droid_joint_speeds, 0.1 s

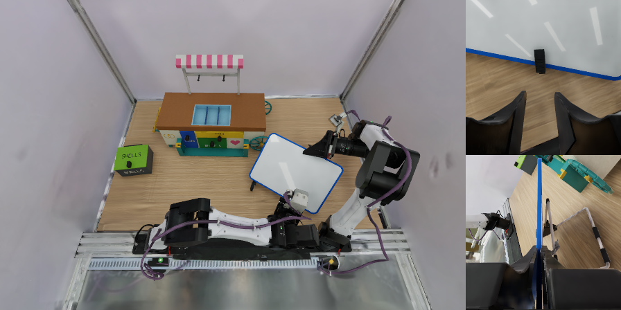R joints -22 107 74 -86 -81 -66, 300 -256 176, 31 94 -14, 54 -30 -79, 6. L joints -91 121 87 -25 -54 -53, 110 -173 78, 80 -32 -50, -37 -93 -1, 32. Camera -116 13 863, 51 2 -86, -1 -100 -2

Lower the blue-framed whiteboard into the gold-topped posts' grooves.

[0.00, 0.00, 0.00, 0.00, 0.00, 0.00, 1.00, 0.10, 0.09, -0.04, 0.27, 0.06, 0.17, 0.62]
